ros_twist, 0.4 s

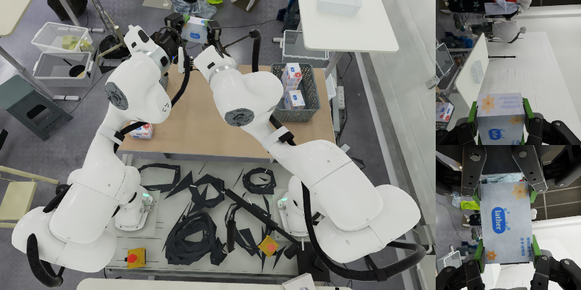R 393 31 566, 95 29 -10, 14 -9 99, 55. L 406 98 570, 91 -37 -17, 14 -9 99, 55. Camera -221 -24 1069, 42 2 -91, 4 -100 0

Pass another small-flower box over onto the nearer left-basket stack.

right_twist: {linear: {x: -0.035, y: -0.054, z: -0.002}, angular: {x: 0.00, y: 0.00, z: -0.01}}
right_gripper: {position: 0.082}
left_twist: {linear: {x: 0.011, y: 0.066, z: 0.002}, angular: {x: 0.01, y: 0.01, z: 0.00}}
left_gripper: {position: 0.016}
